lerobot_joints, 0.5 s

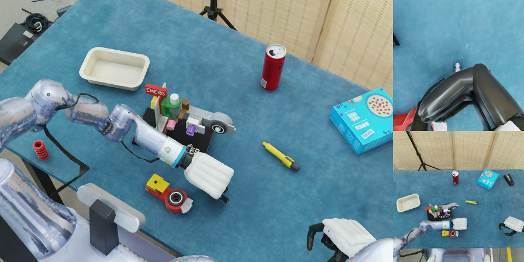R joints 42 -64 -24 -57 -119 78 57, 300 -316 130, -55 53 -65, 74 67 -7, 28, tips -23 94 113, -43 115 138, -31 76 72, -48 78 65, -63 79 55. L joints -59 -114 -26 -38 -14 -48 -197, 363 -37 13, 0 -9 -100, -6 -99 9, 30, tips 10 94 115, 31 118 140, 28 79 84, 44 75 72, 59 76 62. Camera -125 -304 1135, 46 31 -83, 55 -83 0
{"right_j1.pos": 41.5, "right_j2.pos": -64.2, "right_j3.pos": -24.4, "right_j4.pos": -56.6, "right_j5.pos": -118.9, "right_j6.pos": 77.5, "right_j7.pos": 56.9, "right_grip.pos": 27, "right_thumb_x.pos": -22.7, "right_thumb_y.pos": 94.1, "right_thumb_z.pos": 112.7, "right_index_x.pos": -42.5, "right_index_y.pos": 115.4, "right_index_z.pos": 138.4, "right_middle_x.pos": -30.6, "right_middle_y.pos": 76.4, "right_middle_z.pos": 72.3, "right_ring_x.pos": -47.6, "right_ring_y.pos": 78.0, "right_ring_z.pos": 65.1, "right_little_x.pos": -62.7, "right_little_y.pos": 79.3, "right_little_z.pos": 54.7, "left_j1.pos": -58.7, "left_j2.pos": -114.0, "left_j3.pos": -26.3, "left_j4.pos": -38.0, "left_j5.pos": -14.5, "left_j6.pos": -48.2, "left_j7.pos": -197.1, "left_grip.pos": 29, "left_thumb_x.pos": 9.5, "left_thumb_y.pos": 93.8, "left_thumb_z.pos": 115.1, "left_index_x.pos": 30.7, "left_index_y.pos": 117.7, "left_index_z.pos": 139.5, "left_middle_x.pos": 28.5, "left_middle_y.pos": 79.1, "left_middle_z.pos": 83.7, "left_ring_x.pos": 43.7, "left_ring_y.pos": 74.6, "left_ring_z.pos": 72.4, "left_little_x.pos": 58.9, "left_little_y.pos": 76.0, "left_little_z.pos": 61.9}

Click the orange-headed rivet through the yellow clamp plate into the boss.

{"right_j1.pos": 41.5, "right_j2.pos": -64.2, "right_j3.pos": -24.4, "right_j4.pos": -56.6, "right_j5.pos": -118.9, "right_j6.pos": 77.5, "right_j7.pos": 56.9, "right_grip.pos": 33, "right_thumb_x.pos": -22.5, "right_thumb_y.pos": 94.4, "right_thumb_z.pos": 112.1, "right_index_x.pos": -42.5, "right_index_y.pos": 115.1, "right_index_z.pos": 138.3, "right_middle_x.pos": -30.6, "right_middle_y.pos": 76.4, "right_middle_z.pos": 72.3, "right_ring_x.pos": -47.6, "right_ring_y.pos": 78.0, "right_ring_z.pos": 65.1, "right_little_x.pos": -62.7, "right_little_y.pos": 79.3, "right_little_z.pos": 54.7, "left_j1.pos": -59.1, "left_j2.pos": -115.6, "left_j3.pos": -26.2, "left_j4.pos": -34.8, "left_j5.pos": -14.3, "left_j6.pos": -50.1, "left_j7.pos": -196.9, "left_grip.pos": 0, "left_thumb_x.pos": 7.8, "left_thumb_y.pos": 96.2, "left_thumb_z.pos": 109.6, "left_index_x.pos": 30.1, "left_index_y.pos": 110.8, "left_index_z.pos": 137.2, "left_middle_x.pos": 28.5, "left_middle_y.pos": 79.1, "left_middle_z.pos": 83.7, "left_ring_x.pos": 43.7, "left_ring_y.pos": 74.6, "left_ring_z.pos": 72.3, "left_little_x.pos": 58.8, "left_little_y.pos": 76.0, "left_little_z.pos": 61.9}
